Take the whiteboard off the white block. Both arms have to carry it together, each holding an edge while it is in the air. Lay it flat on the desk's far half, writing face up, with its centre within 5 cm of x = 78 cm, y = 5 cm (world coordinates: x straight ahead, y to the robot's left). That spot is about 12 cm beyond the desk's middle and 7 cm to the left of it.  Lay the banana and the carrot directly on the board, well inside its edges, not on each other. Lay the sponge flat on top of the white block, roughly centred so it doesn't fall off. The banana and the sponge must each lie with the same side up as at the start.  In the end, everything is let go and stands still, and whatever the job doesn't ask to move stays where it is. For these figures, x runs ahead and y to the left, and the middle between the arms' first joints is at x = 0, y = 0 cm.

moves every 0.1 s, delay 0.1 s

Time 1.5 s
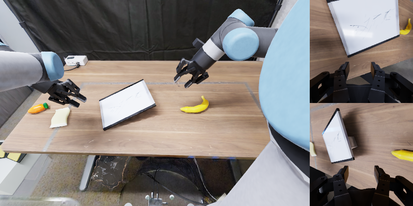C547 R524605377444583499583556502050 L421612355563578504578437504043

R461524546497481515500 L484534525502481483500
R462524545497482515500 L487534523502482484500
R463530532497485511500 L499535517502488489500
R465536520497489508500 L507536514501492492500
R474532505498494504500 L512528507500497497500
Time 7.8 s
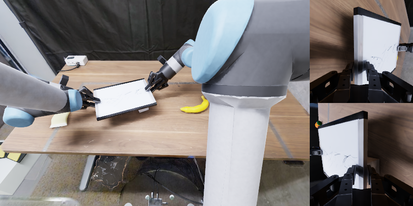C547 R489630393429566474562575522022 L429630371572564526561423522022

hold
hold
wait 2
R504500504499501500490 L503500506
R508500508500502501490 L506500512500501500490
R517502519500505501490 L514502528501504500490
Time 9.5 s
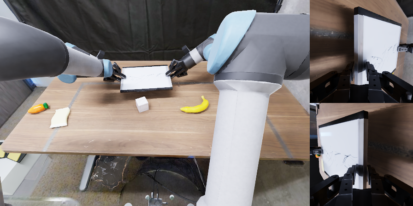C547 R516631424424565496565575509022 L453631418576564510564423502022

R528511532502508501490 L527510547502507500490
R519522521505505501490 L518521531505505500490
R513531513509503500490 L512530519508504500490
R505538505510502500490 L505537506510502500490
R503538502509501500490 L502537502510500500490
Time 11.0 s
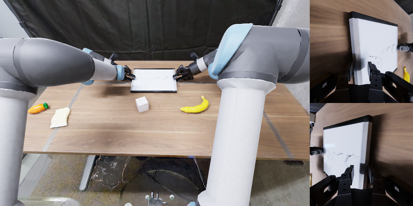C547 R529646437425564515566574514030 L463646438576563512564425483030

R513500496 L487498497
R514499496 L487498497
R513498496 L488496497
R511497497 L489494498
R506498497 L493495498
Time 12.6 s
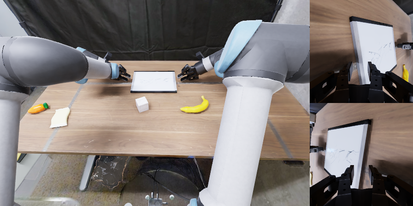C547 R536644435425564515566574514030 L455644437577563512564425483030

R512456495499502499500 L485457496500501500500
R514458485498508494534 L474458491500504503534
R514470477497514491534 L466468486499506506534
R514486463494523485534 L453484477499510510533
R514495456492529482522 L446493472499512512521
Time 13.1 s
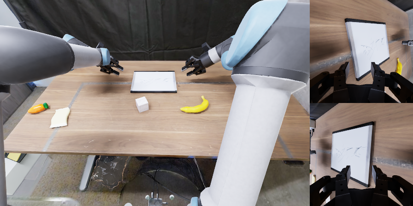C547 R541629430430569520571570506043 L447629433575566508566427481043

R513501449489532480510 L440499469500515514510
R513500449488532481500 L440499470500515514500
R512500448485531483500 L440499470501515514500
R512500448484531484500 L440500470502515514500
R511501448482530486500 L440500469503515514500
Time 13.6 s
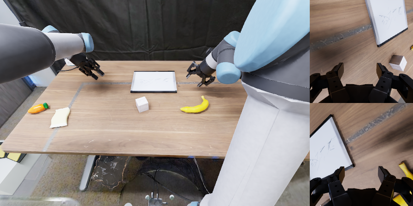C547 R549628406470591530579541453064 L418628418558581491574443465064

R511501447481530487500 L439499470504515514500
R510502448480528489500 L439499470504515514500
R509503449481527491500 L439499469505515514500
R507515461485520494500 L440500469505516513500
R505525471489515496500 L440500469506516513500
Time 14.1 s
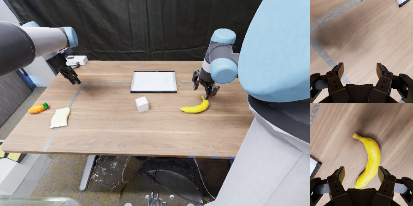C547 R554630382497600507553508415064 L390628404536592485574462444064

R501529486494507498500 L440501469506516513500
R499526493497503499500 L440501469507516513500
R498516499 L440500469508516512500
R498508499 L440500470509516511500
R498502500 L442501471509516510500
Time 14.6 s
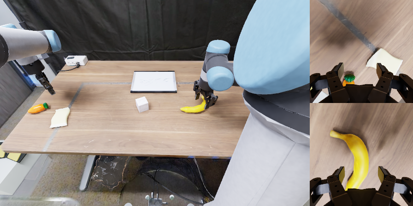C547 R556639377500600500544500410064 L362629390514599490562483423064

R498502500 L444503472509515510500
L457514478507512508500
L469525484505508505500
L486529493502504502500
L493526497
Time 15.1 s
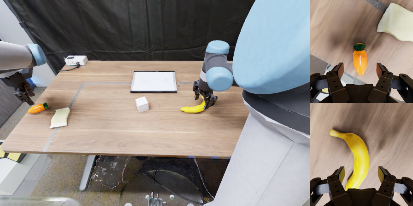C547 R555639377500600500544500410064 L343633380501600499547499412064

L499515500
L500508500
L500503499
L500503500
L500503500
L500502500
hold
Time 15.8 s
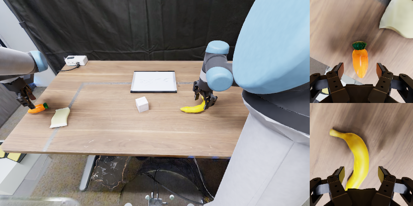C547 R555640377500600500544500410064 L341639379501600500546500411064

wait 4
R500506500 L501505501500497500500
R500511501 L501509501500493500500
R500519500 L501518500500493500500
R500523500 L501524500500496500500
R500523498 L501525500
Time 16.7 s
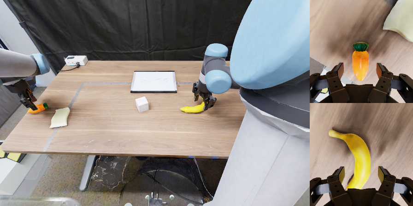C547 R555644377500600500544500410064 L341643379500600500552500415064

R500518498 L501520500
R499511498 L500512499
R500508498 L500508499
R500504498499501501460 L500503499500500500460
R500502498500501501460 L501502499500500500460
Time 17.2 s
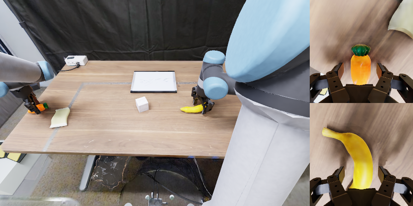C547 R555650377500600500544500410064 L341650379500600500552500415063

R500500498500500500460 L501500499500500500460
R500499498500500500460 L500498500500500500460
R501492499499500500465 L500491500500500500465
R500485499500500500466 L500485500500500500467
R501470500500500500466 L500470500500500500468
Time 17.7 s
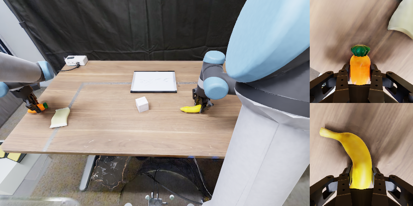C547 R555650377500600500544500410034 L342650379500600500552500415032

R501460499 L500459500500500500468
R501462500 L499460501
R501472500 L499470501
R501486500 L499484501
R500493500 L500491500
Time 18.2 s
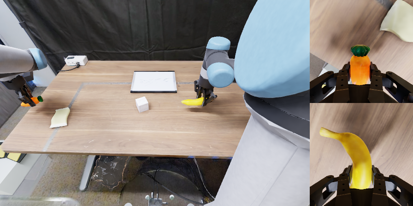C547 R555636377500600499544499410034 L342636379501600499552499415032

R501498500 L499496501
R501498500 L499496501
L499496501
L500497500
L500498500
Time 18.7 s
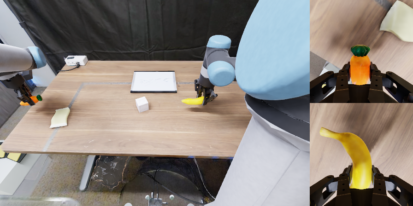C547 R555635377500600500544500410034 L342635379501600499552499415032

hold
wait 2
L507499503
L514499506
L532500514
L544500520500501500490
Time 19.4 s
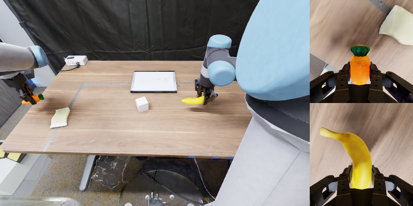C547 R555635377500600500544500410034 L345635381501600500553499415032

L557500525
L559500527
L561501527500501500490
L561501527
L561501527
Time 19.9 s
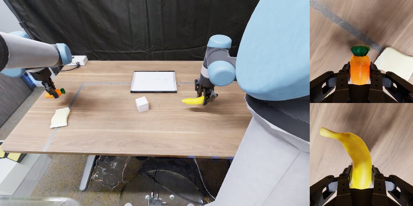C547 R555635377500600500544500410034 L367634391500600500552499414032

L561500527500501500490
L561501527
L561502527
L561503527500501500490
L561502527
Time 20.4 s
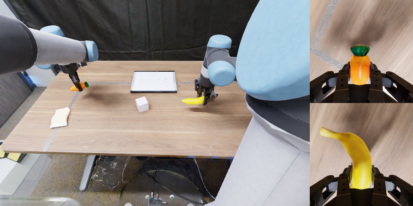C547 R555635377500600500544500410034 L395634403500600500550500414032

L561503527
L561503528
L561503527499501500490
L561503527
L561503527500502500490
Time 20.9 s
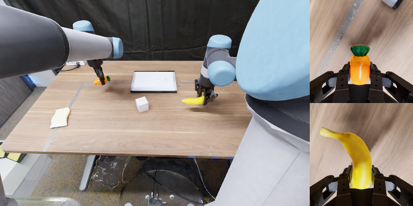C547 R555635377500600500544500410034 L425634417500600500549500413032

L561504527
L561504527
L561504527
L561504527499501500490
L561504527
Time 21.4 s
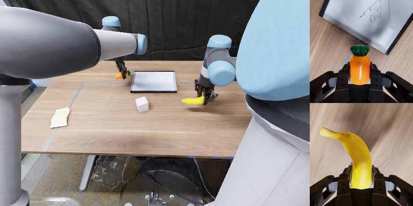C547 R555635377500600500544500410034 L453634430500600501548500412032

L560504526
L560504526499501500490
L549510521
L538516516
L520529507
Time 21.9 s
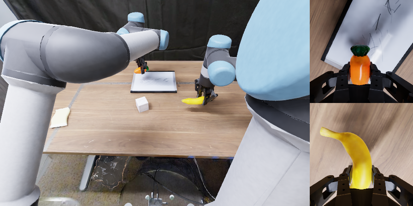C547 R555635377500600500544500410034 L478635441500600500546500411032

L510537503
L503536500
L502529500
L502518499
L501513498
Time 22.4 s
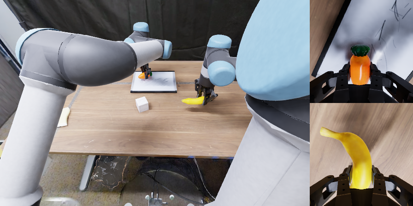C547 R555635377500600500544500410034 L482646443500600500546500411032

L501508498500500501520
L501507498500500501520
L501506498499500500520
L501504499499500500514
L501504499
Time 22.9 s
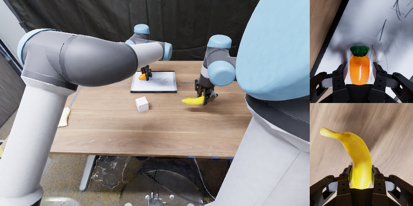C547 R555635377500600500544500410034 L482648442500600500546500411050

L500503500
L500502499
hold
hold
hold
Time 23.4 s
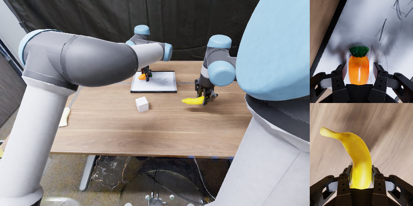C547 R555635377500600500544500410034 L482649442500600500546500411052

hold
R494500505 L500492500
R489500511 L500484500
R475500526 L498465499
R465501536 L497451498
R455501545 L485454490501495499533
R453502547 L474466483501491499533
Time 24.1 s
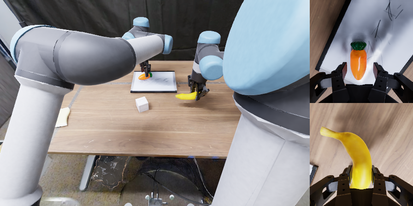C547 R546634387500600500544500410034 L481638441499600499547500412052

R451502549 L457482471501484500533
R451502548 L449490464500482500521
R451502548 L442497459501479500510
R451502548 L441497459501479500500
R451503548 L441497459501479500500
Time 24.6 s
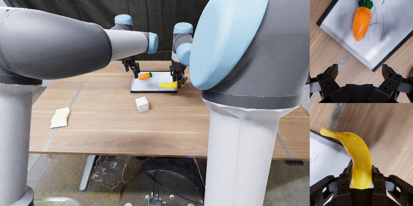C547 R527634406500600500544500410034 L464633428500600499565499424085

R452503547 L441497458500479500500
R460509538 L441498458501479500500
R468514530 L441499458501479500500
R482527515 L441499458501479500500
R490535508 L441498458500479500500
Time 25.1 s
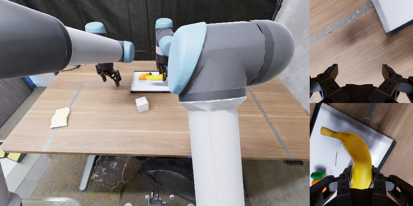C547 R507637427500600500544500410034 L435633407500600500588500452085

R497535500 L441498458500479500500
R497528500 L441499458501479500500
R497517499 L441499458501479500500
R497512499 L441499457501479500500
R498507499500500500524 L441499458500479500500
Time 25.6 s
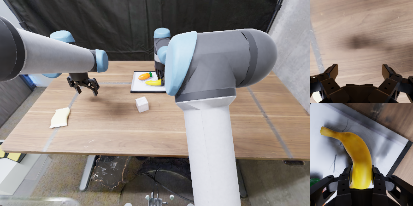C547 R506647428500600500544500410034 L408634388500600500599500484085

R498506499500500500524 L441500457500479500500
R498505499499500500524 L443500459501480500500
R498505499499500500518 L444501459501481500500
R498504499499500500506 L457512469501485500500
R499503500 L468524477500489500500
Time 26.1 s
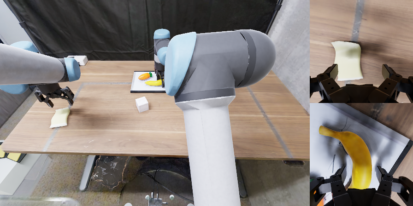C547 R506648428500600500544500410058 L382635369500600500599500515085

R499501500 L485528489500494500500
L492525494
L498514498
L499506498
hold
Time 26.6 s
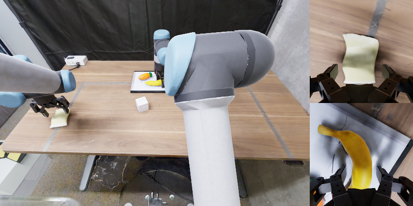C547 R506649428500600499544499410058 L376645365500600500597500522085

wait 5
R500493500 L498503504
R500485500 L497506508500502500500
R501466499 L498513508
R502452498 L499516505
R513450491501500500527 L499517502
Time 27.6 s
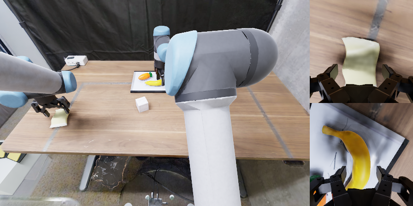C547 R506642427500600499544499410058 L376648367500600500598500521085

R524458484501500500527 L500516501
R543471471501500500526 L500512500
R553478463501500500514 L500508500
R561482457 L500504500
R561482458 L500502500
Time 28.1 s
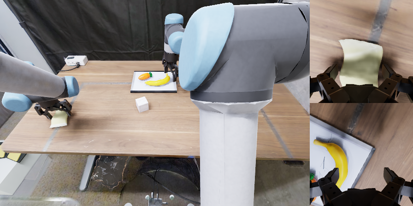C547 R521628416500600499544499410085 L376653367500600500598500521085

R562482457 L500501500500500500491
R561483457 L500500500500500500491
R561483457 L500499500500500500491
R561484457 L500498500
R561484456 L500494500
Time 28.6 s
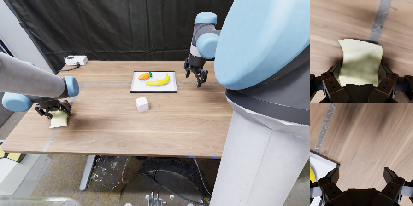C547 R545622398500600499544499410085 L376653367500600500598500521076

R561484456 L500489501
R560484456 L500475501500500500460
R561484456 L500464502501500500460
R556486458 L500456502501500500460
R553487461 L500456502501500500460
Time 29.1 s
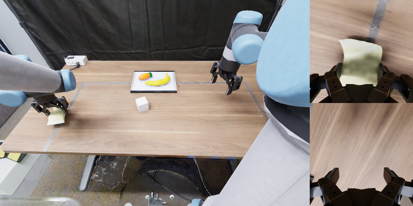C547 R575615376500600500544500410085 L376644366500600499598500521068

R538490472 L499466502500500500460
R526493480 L499476502500500500460
R511497491 L499488502
R505498495 L500493502
R501499498 L500497502
